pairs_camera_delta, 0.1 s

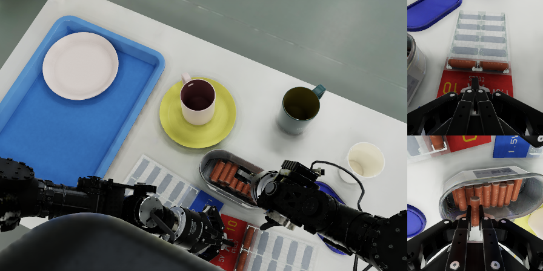R 115 104 958, -9 1 100, -85 -52 -7, 13. L 52 233 959, 69 38 62, -23 92 -31, 0. Camera 1000, 0 -33 -95

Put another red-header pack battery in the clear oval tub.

R: position x=-7 y=+3 z=+6 rotation rx=-0.1 ry=-0.3 rz=-0.3 grip=-13 | L: position x=+0 y=+0 z=+0
